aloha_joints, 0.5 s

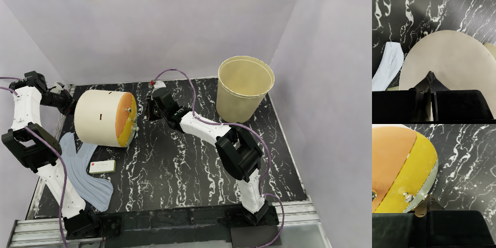R joints 41 117 89 1 -4 27, 429 98 151, 63 62 -46, 46 -78 -42, 0. L joints 21 133 130 -76 33 -19, 464 377 139, 35 -45 -82, 49 -66 57, 0. Camera -85 -47 869, 52 -3 -85, -6 -100 -1
[0.365, 2.326, 2.272, -1.318, 0.568, -0.332, 0.00, 0.716, 2.047, 1.554, 0.019, -0.065, 0.477, 0.00]

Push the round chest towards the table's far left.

[0.365, 2.326, 2.273, -1.318, 0.568, -0.330, 0.00, 0.740, 2.128, 1.622, 0.064, -0.087, 0.494, 0.00]
